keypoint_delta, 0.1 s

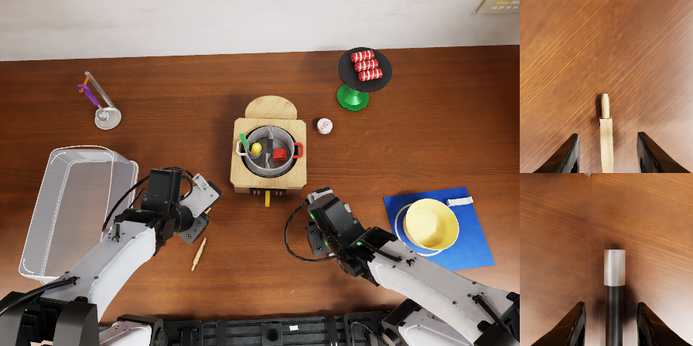R 142 778 167, -13 91 40, 94 -1 33, 34. L -144 771 191, 27 92 30, 74 0 -67, 36. Camera 796, 0 93 36, 100 0 0

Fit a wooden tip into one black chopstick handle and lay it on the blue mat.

R500500500504500502496500499 L498506499496503495494504494
